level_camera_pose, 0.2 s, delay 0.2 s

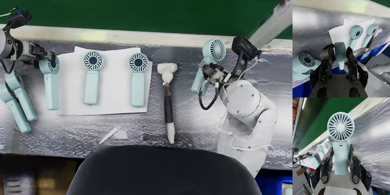R 181 887 239, -24 76 60, 77 53 -36, 48. L -307 934 282, 49 87 4, 87 -49 4, 35. Camera 1029, 0 99 17, 100 0 0
R545722310476576560577553464048 L423733321549587504587451504035

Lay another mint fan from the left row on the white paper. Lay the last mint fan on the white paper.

R530718310452561564561575475005 L434738320569572500572431490000
